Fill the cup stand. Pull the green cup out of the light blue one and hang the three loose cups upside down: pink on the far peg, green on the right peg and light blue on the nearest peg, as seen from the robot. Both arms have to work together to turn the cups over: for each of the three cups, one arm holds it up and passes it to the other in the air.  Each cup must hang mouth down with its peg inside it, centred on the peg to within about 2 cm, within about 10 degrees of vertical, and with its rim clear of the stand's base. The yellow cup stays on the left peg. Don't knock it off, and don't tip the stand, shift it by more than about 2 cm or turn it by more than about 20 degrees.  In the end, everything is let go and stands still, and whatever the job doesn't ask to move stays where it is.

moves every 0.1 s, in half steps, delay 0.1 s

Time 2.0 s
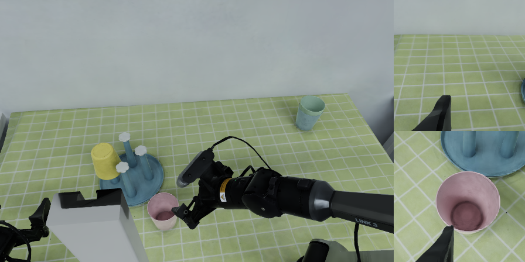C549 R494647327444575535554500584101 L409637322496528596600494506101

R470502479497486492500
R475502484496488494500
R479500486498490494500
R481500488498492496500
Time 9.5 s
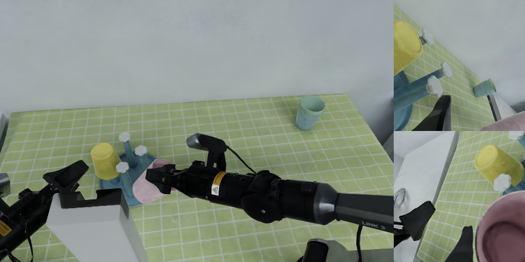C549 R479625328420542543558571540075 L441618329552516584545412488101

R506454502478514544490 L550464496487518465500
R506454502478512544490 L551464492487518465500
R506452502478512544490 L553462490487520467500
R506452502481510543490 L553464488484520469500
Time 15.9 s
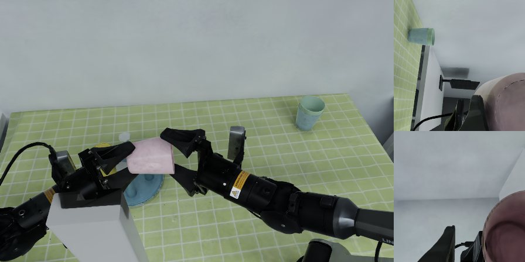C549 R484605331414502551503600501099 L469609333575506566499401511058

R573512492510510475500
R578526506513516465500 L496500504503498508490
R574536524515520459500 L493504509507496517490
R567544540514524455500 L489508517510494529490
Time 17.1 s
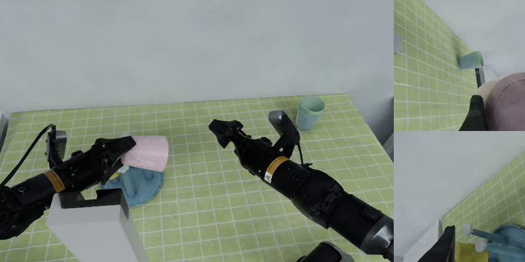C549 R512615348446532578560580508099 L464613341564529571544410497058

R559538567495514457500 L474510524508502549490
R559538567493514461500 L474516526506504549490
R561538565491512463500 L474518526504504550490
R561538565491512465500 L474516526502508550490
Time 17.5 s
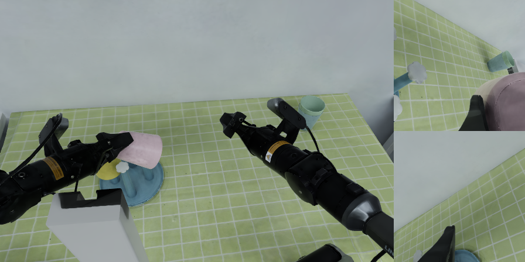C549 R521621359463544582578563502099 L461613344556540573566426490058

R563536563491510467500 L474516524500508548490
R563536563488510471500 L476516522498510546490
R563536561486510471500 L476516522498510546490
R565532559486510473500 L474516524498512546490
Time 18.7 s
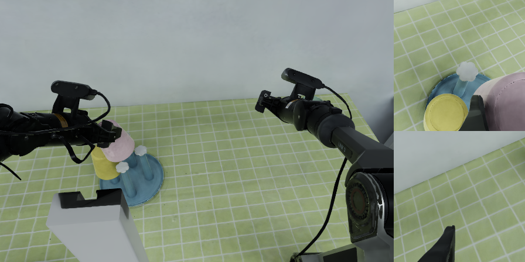C549 R552636389498567574596523481099 L451619357529573561594490467058

R577530546483504483500 L477512510490514525490
R577530544483504485500 L486508501493508515490
R579530544483504485500 L492504497495504508490
R579528542485502487500 L494502496
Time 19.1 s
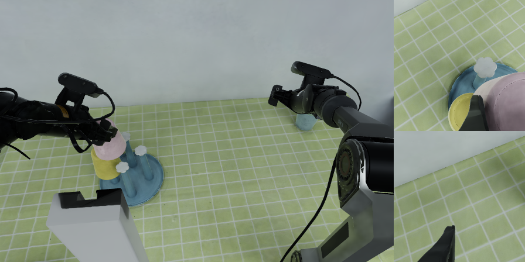C549 R564639398506573569597513478099 L448621359524579557591502459058

R573528536485502487500 L496502496
R556524525487502491500 L496502496
R547520520488502495500 L496502496
R541518515490502495500 L496502496
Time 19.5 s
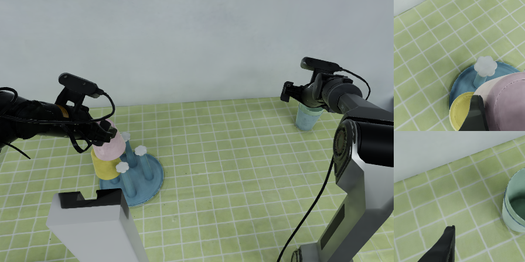C549 R574642404511576564597506476099 L448621359524579556591503458058

R539518513492502495500
R533518511492502495500
R529516508494502498500
R525514508494502498500
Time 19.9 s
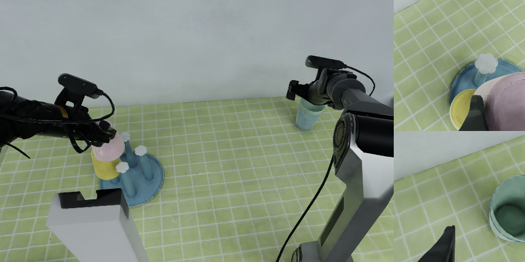C549 R579644407513578562597503476099 L447621359523580556591503459058

R524514506494502498500
R522514506494502498500
R524514504494502498500
R522514504494502498500
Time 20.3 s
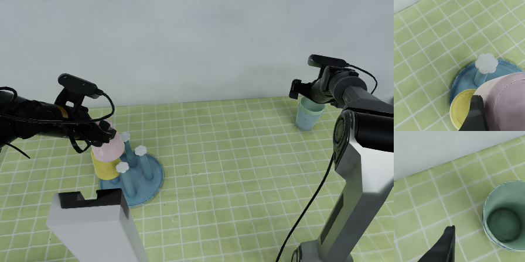C549 R582644408514579560597502476099 L447621359523580556591503459058

R516512499
R510512497
R508510497
R508510497
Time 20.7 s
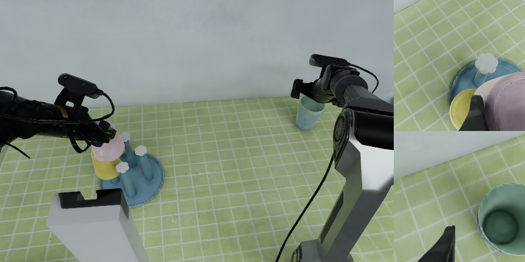C549 R583645409514579560597501475099 L447621359523580556591502459058

R508510497
R508508499
R506506498
hold
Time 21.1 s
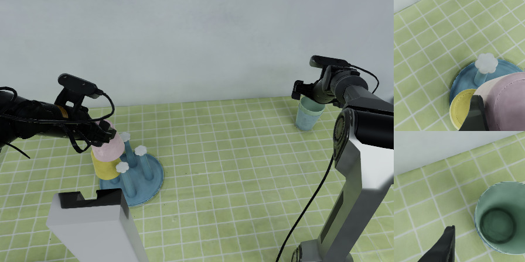C549 R584646408515580559597500475099 L447621359523580556591502459058

hold
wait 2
R503520512 L507502519
R508540525 L513504537500498500490
R513560539 L521508560
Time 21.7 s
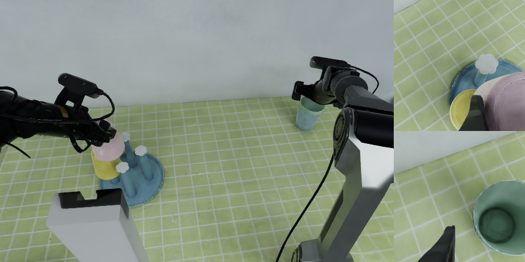C549 R584648409515580558597500475099 L448621360523580556591502459058

R516566547 L526510572
R513546539 L521508558
R508520525506500498500 L519520558
R505498514506500498500 L519532560502498498490
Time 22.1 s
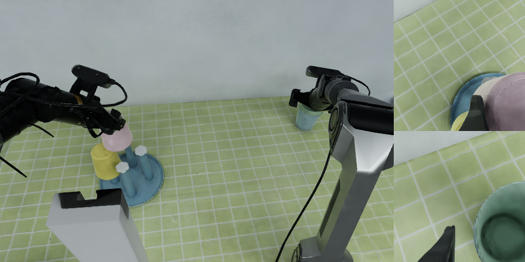C549 R586659414515582556597500475099 L451623369522580555592502460058

R503488512506500498500 L518554552
R501488510506500498500 L515570539
R501492508 L508576523
R502494506 L505576510
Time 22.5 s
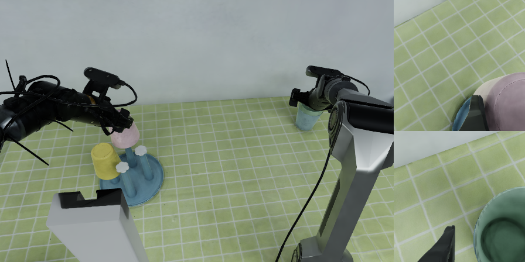C549 R586659415515581557597500475099 L453631376522580556592502461058

R500494504 L504566504
L504546502
L504538502
L502534502
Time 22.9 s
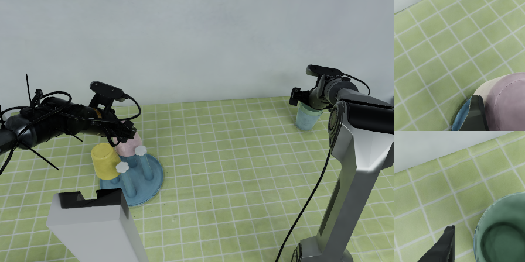C549 R587658415515580558597500475099 L453640376522580556592502461058

L502534502
L502532500
L502530500
L502528500
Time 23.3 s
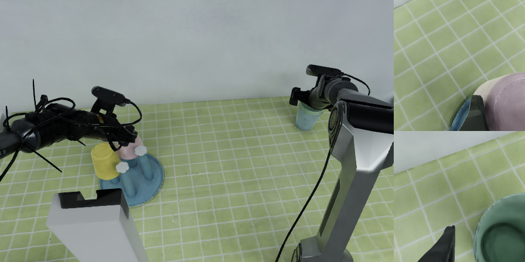C549 R587658415515580558597500475099 L453644377522580556592501461058

L502528500
L502526500
L502522500
L502516500
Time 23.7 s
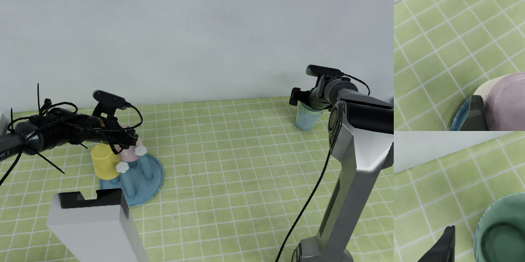C549 R587658415515580558597500475099 L453647377522580556592501461058

L502512500
L502510500
L502510498
L502510498
L502510498
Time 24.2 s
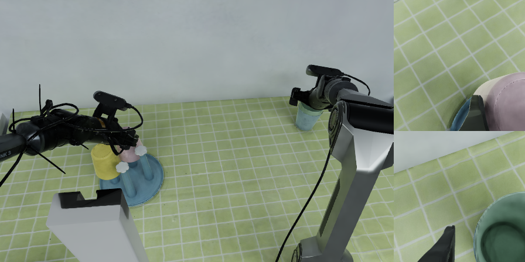C549 R587658415515580558597500475099 L453648377522580556592501461058

L500506500
hold
L500504498
L500504498
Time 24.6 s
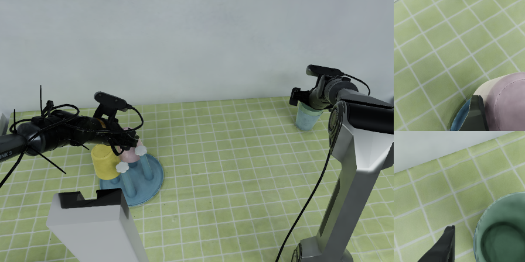C549 R587658415515580558597500475099 L453648377523579556592502461058

hold
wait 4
R500502500500500500462 L500502498498500502514
R500502500500500500462 L500502498498500502512
R500500500500500500476 L498502500500500502508
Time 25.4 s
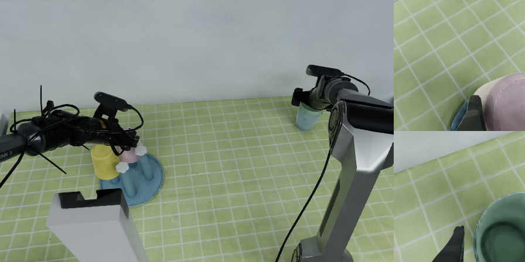C549 R587658415515580558597500475080 L453649377522580556592501461065

R500500502500500500488
R500500500500500500488 L500494500
R500500502500500500488 L500494500
L500494500
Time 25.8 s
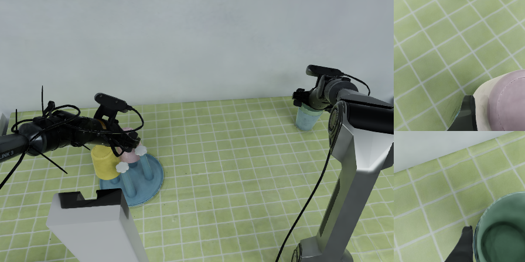C549 R587658415515580558597500475075 L453649377522580556592502461069

L502494500
L500470498
L498444494
R500474500 L506416480503494488500
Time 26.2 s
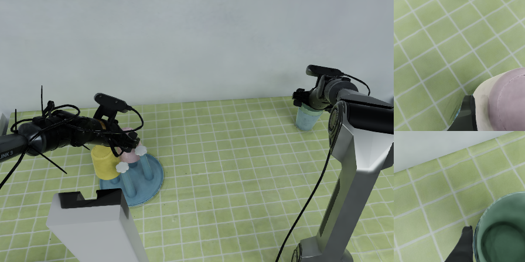C549 R587658415515580558597500475075 L453648376521581555592502461069

R502448500 L515398469508488479500
R500420500 L521414462508486471500
R500404502 L523436460509484469500
R500400500 L521458460507486468500
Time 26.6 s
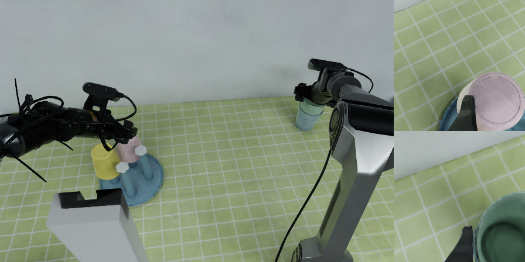C549 R587651416515580558597500475075 L454635372526576559594494467069

R500432498 L516476473504490476500
R481440486502500504490 L518472473506490474500
R464442479504500506490 L521470468507488468500
R460444479505500506490 L521468468507486468500
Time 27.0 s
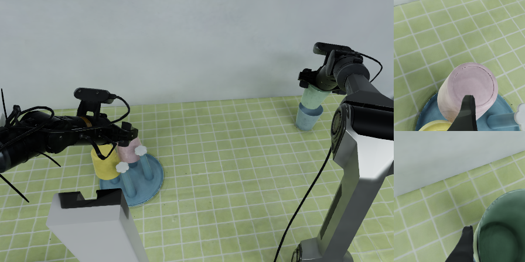C549 R586639416515579559597500475074 L456631366531572562595483473069

R446452474507500509490 L521466462505486462500
R435466465507500511490 L522464456506486456500
R425474458507500513490 L522462450504486452500
R423472460511500513490 L522462448504486448500
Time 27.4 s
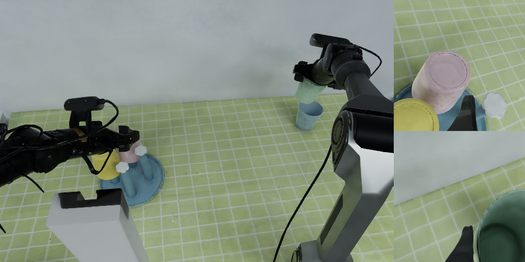C549 R578631411512577563597504475074 L458627359539564566592465480069

R423470462515498513490 L520462447502486448500
R425472460517498513490 L518462449500486448500
R425474458515498515490 L516464449498488448500
R425476458515498517490 L514464451498490446500
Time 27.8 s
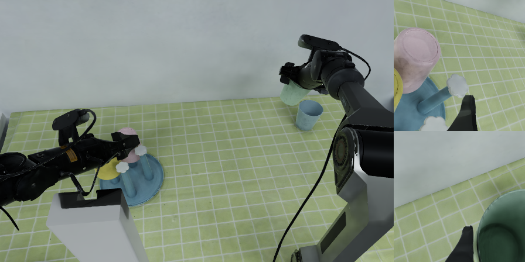C549 R565627404507573568597512477074 L461622350549553570580442488069

R425478458515498519490 L512464451496492446500
R425480456516498519490 L510464451494494445500
R423482454516498521490 L508464450494496447500
R423482454516496523490 L506466452492498447500
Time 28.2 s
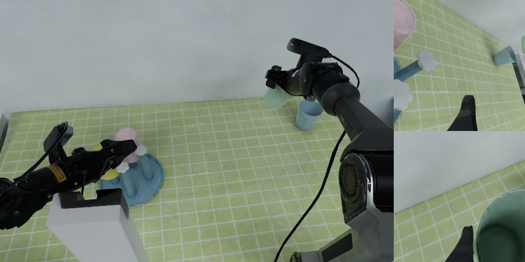C549 R552623397499568573596522480074 L462618342558540571561421494069

R426482452514496523490 L504466452492500447500
R428482452514494523490 L504466452490500447500
R428484450514494527490 L502466454490504447500
R428484448514494527490 L500468454490504449500
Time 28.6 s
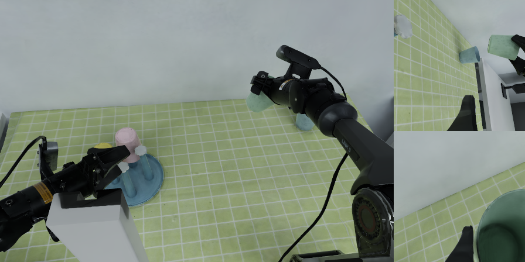C549 R540620389490562578593534485074 L462614334566527570537407500069

R428484448514494531490 L500468456490506451500
R428486446511494533490 L500468456492508455500
R432486446511492533490 L499472464491506461500
R430486444509490533490 L496476470493506467500
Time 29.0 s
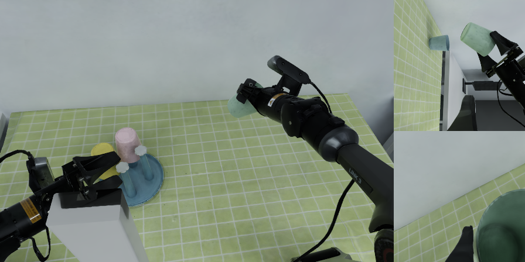C549 R528617380477554581587549492074 L461610327573514567512401507069

R432486444509490535490 L497482482498504480500
R430488444507490539490 L499486492499502488500
R432488442505488541490 L500490498502500494500
R432488442505486541490 L500492498
